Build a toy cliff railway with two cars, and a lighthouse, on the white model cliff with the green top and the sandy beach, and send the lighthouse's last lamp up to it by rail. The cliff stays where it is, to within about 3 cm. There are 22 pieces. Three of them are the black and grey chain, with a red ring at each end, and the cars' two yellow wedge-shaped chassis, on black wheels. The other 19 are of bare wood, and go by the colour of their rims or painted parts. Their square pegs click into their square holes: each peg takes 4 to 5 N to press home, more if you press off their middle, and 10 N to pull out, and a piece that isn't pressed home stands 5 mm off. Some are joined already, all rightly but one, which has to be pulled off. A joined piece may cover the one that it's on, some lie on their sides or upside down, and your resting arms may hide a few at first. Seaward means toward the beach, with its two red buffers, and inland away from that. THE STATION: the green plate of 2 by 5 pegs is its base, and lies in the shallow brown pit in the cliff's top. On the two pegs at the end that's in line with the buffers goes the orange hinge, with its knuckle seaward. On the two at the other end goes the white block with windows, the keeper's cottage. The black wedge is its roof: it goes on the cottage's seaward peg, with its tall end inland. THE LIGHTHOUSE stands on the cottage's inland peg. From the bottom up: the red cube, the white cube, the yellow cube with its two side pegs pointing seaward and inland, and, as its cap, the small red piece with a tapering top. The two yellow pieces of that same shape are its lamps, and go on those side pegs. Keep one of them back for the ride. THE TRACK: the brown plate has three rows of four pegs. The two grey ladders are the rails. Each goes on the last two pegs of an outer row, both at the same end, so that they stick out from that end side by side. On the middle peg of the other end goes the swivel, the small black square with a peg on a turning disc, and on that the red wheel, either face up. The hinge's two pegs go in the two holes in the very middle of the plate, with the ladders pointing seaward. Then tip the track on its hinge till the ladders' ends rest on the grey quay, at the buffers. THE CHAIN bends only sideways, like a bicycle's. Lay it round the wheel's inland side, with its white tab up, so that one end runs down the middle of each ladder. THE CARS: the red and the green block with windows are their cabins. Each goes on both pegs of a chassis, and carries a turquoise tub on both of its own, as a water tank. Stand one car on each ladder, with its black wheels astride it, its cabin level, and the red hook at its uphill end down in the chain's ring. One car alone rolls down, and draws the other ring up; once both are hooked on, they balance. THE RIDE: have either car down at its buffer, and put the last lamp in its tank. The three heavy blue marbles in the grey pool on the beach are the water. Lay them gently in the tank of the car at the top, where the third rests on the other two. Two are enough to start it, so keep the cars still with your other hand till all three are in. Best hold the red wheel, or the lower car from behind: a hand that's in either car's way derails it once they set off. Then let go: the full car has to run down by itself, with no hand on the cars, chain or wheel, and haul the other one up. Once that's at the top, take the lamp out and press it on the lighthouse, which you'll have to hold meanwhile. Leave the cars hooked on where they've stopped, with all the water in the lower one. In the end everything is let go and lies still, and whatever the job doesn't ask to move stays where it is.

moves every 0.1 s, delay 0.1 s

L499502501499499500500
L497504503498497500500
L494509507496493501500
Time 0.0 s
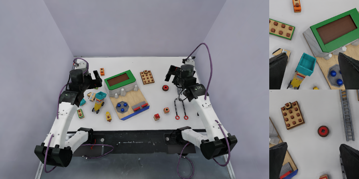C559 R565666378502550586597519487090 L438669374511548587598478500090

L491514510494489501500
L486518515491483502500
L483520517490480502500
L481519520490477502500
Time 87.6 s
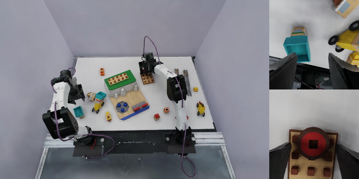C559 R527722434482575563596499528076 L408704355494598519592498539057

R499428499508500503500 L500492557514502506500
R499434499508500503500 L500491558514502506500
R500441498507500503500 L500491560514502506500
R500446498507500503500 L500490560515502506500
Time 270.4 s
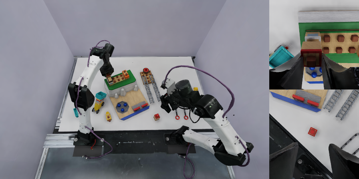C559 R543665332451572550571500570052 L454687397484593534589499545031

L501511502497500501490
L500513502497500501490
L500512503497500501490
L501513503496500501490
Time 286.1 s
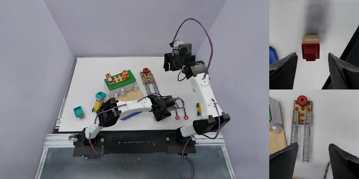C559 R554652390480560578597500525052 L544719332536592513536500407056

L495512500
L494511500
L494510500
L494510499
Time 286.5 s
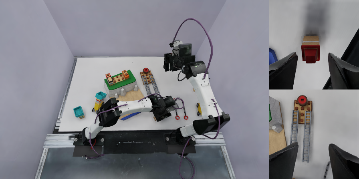C559 R554652390480560578597500525052 L544719333536592513536500407056

L493510499
L493510499
L493510499
L493510499
L493510499
L494508500
L496506500
L496506500
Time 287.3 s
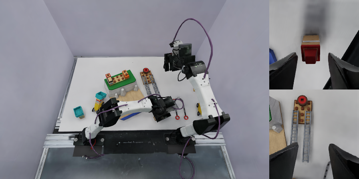C559 R554652390480560578597500525052 L543721332535593513536500407056

L496506500
L496506500
L496506500
L495506500
L496506500
L495506500
L495506500
L495505500
L496505500
L496505500
L496505500
L496505500
L496505500
L495506500
L493507500500498501500
L494506501
L497502501
L502494502
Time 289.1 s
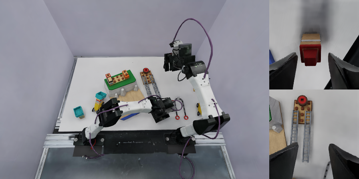C559 R554653390480560578597500525052 L541724332533594512536500407056

L503492503501499498500
L503492502
L503492502
L503492502
L503492502
L502492502
L502492502
L502492502
L502492502
L502492502
L502493502
L502493502
L502493502
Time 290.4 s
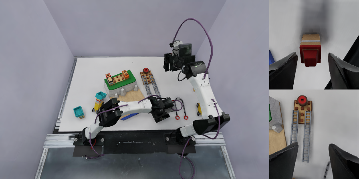C559 R554652390480560578597500525052 L542724332534593513536500407056

L501494501
L500495501
L499496501
L499496501
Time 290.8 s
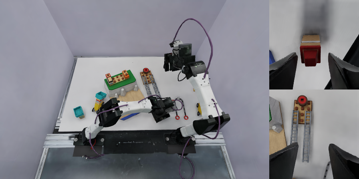C559 R554652390480560578597500525052 L542723332534593513536500407056

L499496501
L499496501
L499496501
L499496501
L499496501
L499496501
L499496501
L500496500
L501496501
L501496500
L501497501
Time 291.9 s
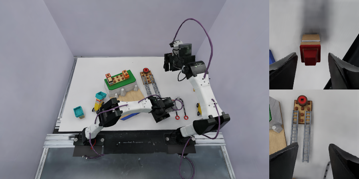C559 R554652390480560578597500525052 L542723332534593513536499407056

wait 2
L500497501
L500497502
L500497501
L500497501
L500497500
L500497501
L500497501
L500497501
L501497501
L501497500
L501497500
L500498500
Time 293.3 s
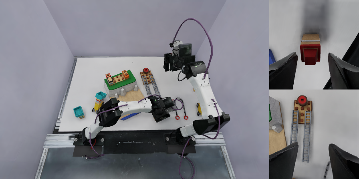C559 R554652390480560578597500525052 L542722332534593513536499407056

hold
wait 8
L500499500501500499462
L500499500501500499462
L500501500501500500472
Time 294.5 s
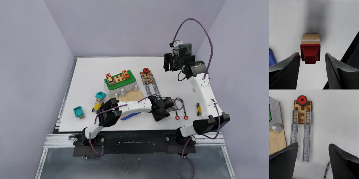C559 R554652390480560578597500525052 L542721332535593513536499407038

L499503501500500500489
L499505501500500501488
L499505501500500501488
L500502500
L499499500
L500490500
L500481500
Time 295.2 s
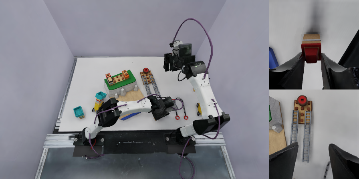C559 R554652390480560578597500525052 L542721332535593513536499407030

L501470501
L500464501500499500490
L495466502498496500490
L490470503496493500490
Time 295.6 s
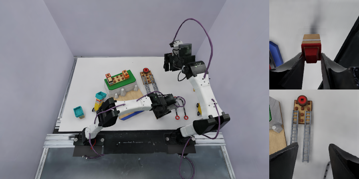C559 R554652390480560578597500525052 L544713332536592514536499407030

L485478506492489499490
L482482510489484497490
L482485513486481495490
L483488513484479493490
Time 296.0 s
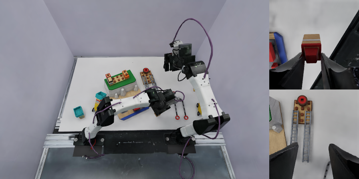C559 R554652390480560578597500525052 L541704335538592514546495411030

L482494509482479493490
L483499507481479493490
L487499507481479492490
L491497508482479491490
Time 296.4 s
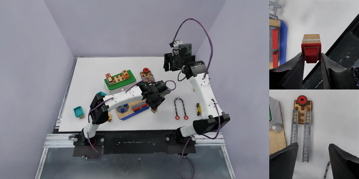C559 R554652390480560578597500525052 L535700340540591511561482422030

L492495509482478490490
L492494510483478489490
R497501497 L492494510482478489490
R493502494 L492493511483479489490
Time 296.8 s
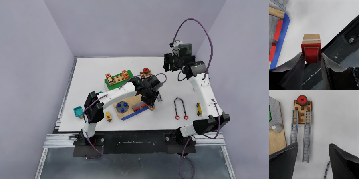C559 R554652390480560578597500525052 L529697344545589507575466444030

R483505484501500499500 L493493511483479489490
R474507476 L493494511482479489490
R467508468503500497500 L493495509483480489490
R468507468505501496500 L495495509484482490490
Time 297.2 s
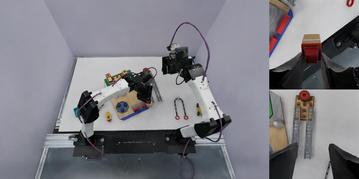C559 R551655386481561577597499526052 L525694348551586507582455464030

R477506475506503496500 L497497507486485491490
R483509475508504493500 L498496508486485491490
R486512474510504490500 L495497509485484491490
R490510480508504491500 L496499507487487492490
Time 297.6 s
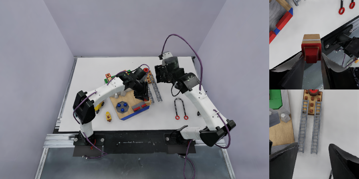C559 R541659374481559579595491529052 L521691351556583507583445487030

R493509478511504489500 L497498507488488492490
R496509479513505487500 L498497506489489492490
R498510483511505488500 L500499503491492494490
R496510479511504487500 L500501503492494495490
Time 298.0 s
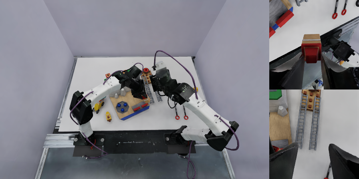C559 R537664364486554583592477531052 L518689354559580507580440503030

R498508479513506486500 L502502502494495495490
R496515471515505483500 L503504501495497496490
R494517465515504481500 L502505501495499497490
R499515468516506481500 L503504501496500497490
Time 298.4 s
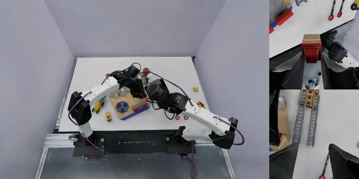C559 R533668355490547588587461530052 L518688355561579508578439510030

R503513470516508481500 L503504501497500498490
R505515474515508481500 L504505501497500498490
R506516476514507481500 L504505500497501498490
R506515482513506484500 L504505500498501498490
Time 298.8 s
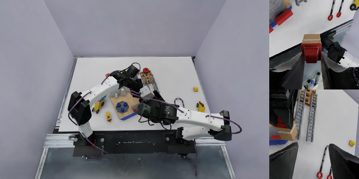C559 R529673345496538593580446525052 L518688355561579508578438511030

R505514487513505487500 L504505500498501498490
R501515495512505491500 L504505500498501498490
R496519501512503493500 L504505500498501498490
R493520505510502495500 L504505500498501498490
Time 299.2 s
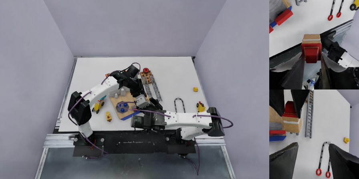C559 R528679340502531595576438519052 L518688355561579508578438511030

R491518506509501496500 L504505500498501498490
R488513506509500499500 L503506500498501498490
R490508506508500498500 L502506500
R493506506508500497500 L501506500
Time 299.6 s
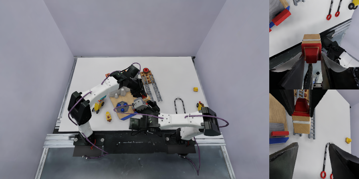C559 R526686341503528596576437516052 L518688355563578507577437510030

R494504506507501496500 L500504501
R495505505507501495500 L500504501
R496506505506501494500 L500505501
R499505505506501494500 L499505501
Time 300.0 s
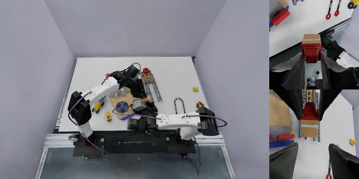C559 R523688342502526597578439515052 L519688355563577507576436510031

R500505505506501494500 L499505501
R500504505506501494500 L499505501
R501503505506501493500 L499505501
R503501504505501493500 L500505501
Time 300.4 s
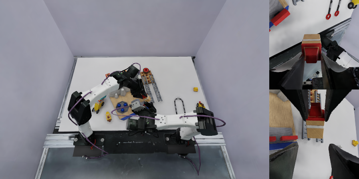C559 R521690342502525597578439514052 L519688355563577507576436510031

R504499504505501493500 L500505501
R505498503505501493500 L500505501
R506498503505501493500 L500505501
R506498503505502493500 L499505501
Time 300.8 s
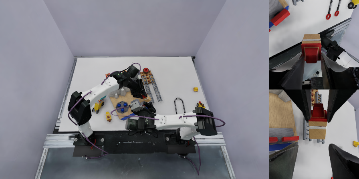C559 R520691343501525597578439515052 L519688355563577507576436510031

R506498503505502493500 L500505501
R506497503505502493500 L499505501
R506497503505502493500 L500505501
R506498503504502493500 L500505501
R506498503504502493500 L500505500
R506498503504502493500 L500505500
R505498503504502494500 L500505501
R505498503504502494500 L500505501
R505498503504501494500 L500505501
R505498503504501494500 L500505501
R506498502504501493500 L500505500
R506498502504502493500 L500504501
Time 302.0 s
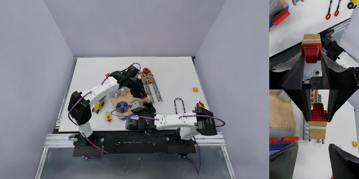C559 R520691343501524597578439514052 L519688355563577507576436510031

R506498502504502493500 L500504500
R506497502504502493500 L500504500
R505497502504502494500 L500504500
R505497502504501494500 L500505500
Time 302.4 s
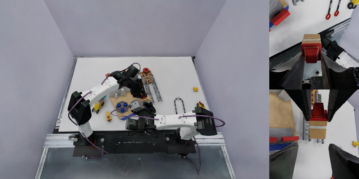C559 R521691343501524597578439514052 L519688355564577507576436510031

R505496503505501494500 L500505500
R505496503505501494500 L500504500
R505497502504502494500 L500504500
R506497502504502494500 L500504501
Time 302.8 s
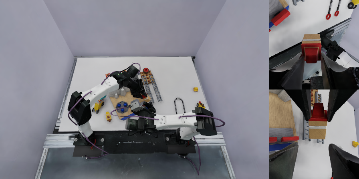C559 R521691343501524597578439514052 L519688355563577507576436510031

R506497502504502494500 L500504501
R505496502504501494500 L500504501
R505496502504501494500 L500504500
R505496502504501494500 L500504500
R506496502504502494500 L500504500
R506496502504502494500 L500503500
R505497502504501494500 L500503500
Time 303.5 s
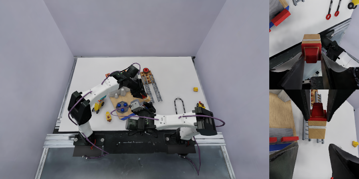C559 R521691343502524597577438514052 L519688355563577506576436511031

R503497502504501495500 L500503500
R503497502504501496500 L500502500
R503497502504501495500
R503498502503501495500 L500502500
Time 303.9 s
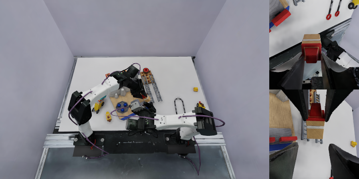C559 R521691343502523597577438513052 L519689355563577506576437511031

R503498502503501495500
R503498502503501495500
R503498502503501495500
R503498502503501495500
R503498502503501495500
R503498501503501496500
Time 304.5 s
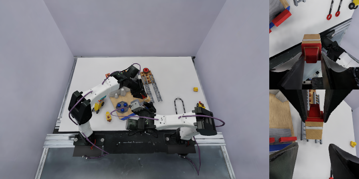C559 R521691343502522597577437513052 L519689355563577506577437511031

R502499501502501497500
R502498501
hold
hold
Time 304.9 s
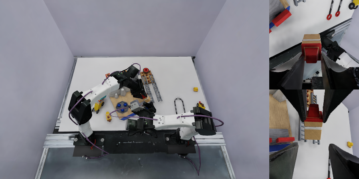C559 R522691343503521598575435511052 L519689355563577506577437511031

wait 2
R500499501
R500500503
R500503507499501501500
R500505511498501503500
R501508516498501504500
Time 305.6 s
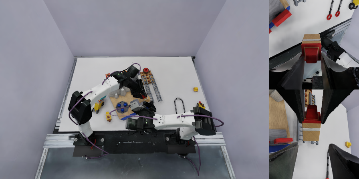C559 R522691345505520598574433510052 L519689355563577506577437511031

R500510517497500504500
R496507512497499505500
R492505510497497506500
R491505509497496505500
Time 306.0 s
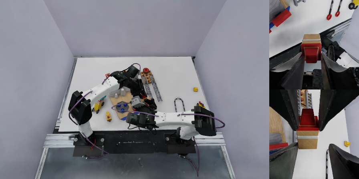C559 R525692350509520598574433507052 L519689355563577506577437511031

R494507509496496505500
R493505507496497505500
R492504506497496506500
R492505506497496505500
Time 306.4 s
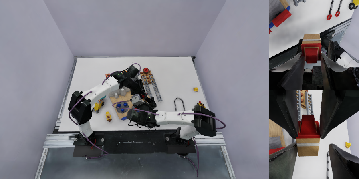C559 R525693353510520597574433506052 L519689355563577506577437511031

R493506506497496505500
R493505505497496505500
R492504503497496505500
R492504501497495505500
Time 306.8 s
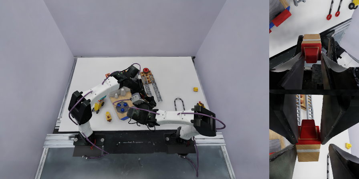C559 R525694355510520597574433506052 L519689355563577506577437511031

R493505500497496505500
R494505500497496505500
R494504499497496505500
R494504499497496505500
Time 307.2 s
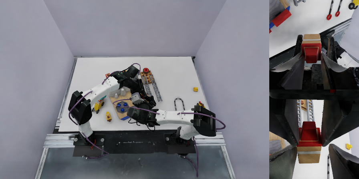C559 R524694355510520597574433506052 L519689355563577506577437511031

R494504499497496505500
R494504499497496505500
R494504499497496505500
R494504498497496505500
R494504498497496505500
R495503498498497504500
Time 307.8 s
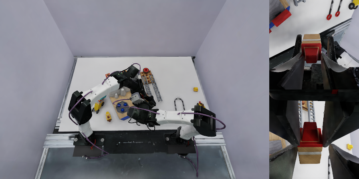C559 R524694356509521597574433507052 L519689355563577506577437511031

R496503499498497504500
R496503499498497503500
R496503499498497503500
R496502499498497503500
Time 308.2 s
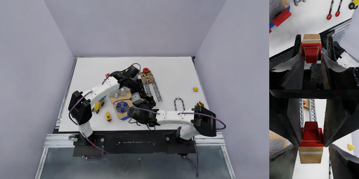C559 R524694356508522597575434508052 L519689355563577506577437511031

R496501499498498504500
R496501499499498504500
R497501499499498504500
R497501499499498503500
R497501499499498503500
R497501499499498503500
R497501499499498503500
R497501499499498503500
R497501499498498503500
R497501499498498503500
R497501499499498503466
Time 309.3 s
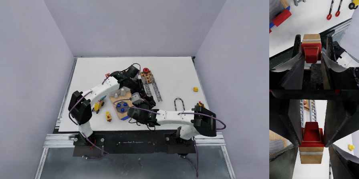C559 R524694356508522597575434509052 L519689355563578506577437511031

R497501499498498503466
R497501499498498503475
R498500499499499503488
R498500499499499503488
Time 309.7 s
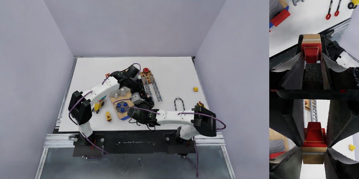C559 R523695356507523597575435510031 L519689355564577506576436511031

R498500499499499503488
R498500499499499503490
R498500499499498503490
R498500499499498503490
R498500499
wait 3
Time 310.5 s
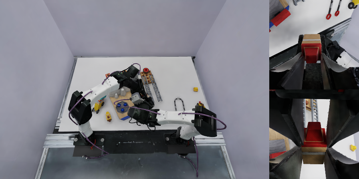C559 R523695355506523597576436511031 L519689355563577506576436511031

R500501499500500500490 L499499502
R502502499500500498490 L499497503501499500490
R506506498499500495490 L498493506503498499490
R511509498497501491490 L498488510505497498490
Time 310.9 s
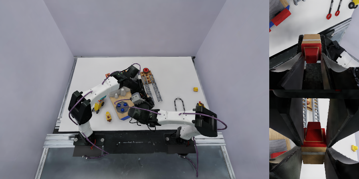C559 R523695355505524597576436511031 L519689355563577505577437511031

R516514496496501487490 L496483514507496497490
R522519495495501483490 L495477519509495496490
R521519495495501483490 L496477518508495495490
R526523494494501480490 L495472521510495494490
R529526494493501477490 L494468524511494493490
R532528493492501475490 L493466526512493493490
R532528493492501475490 L493466526512493493490
R534530493492502473490 L493463528513493492490
